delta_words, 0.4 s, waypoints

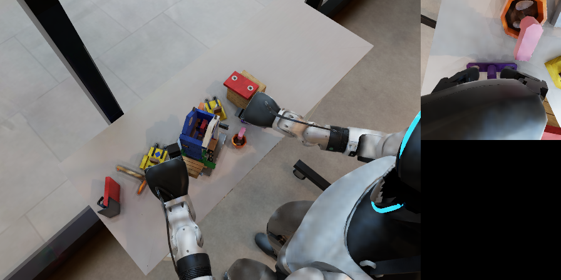R 130 698 378, 8 96 25, -96 0 28, 30, tips -21 68 130, -22 104 124, -51 43 53. L -81 621 215, 1 82 57, -7 -57 82, 25, tips 20 64 126, 15 90 124, 47 33 51. Camera 719, 0 91 41, 100 0 0

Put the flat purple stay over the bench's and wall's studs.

R down 4 tipaway 0 close 16t501508498i501496499 L tipaway 0 open 6t500501500i500499500
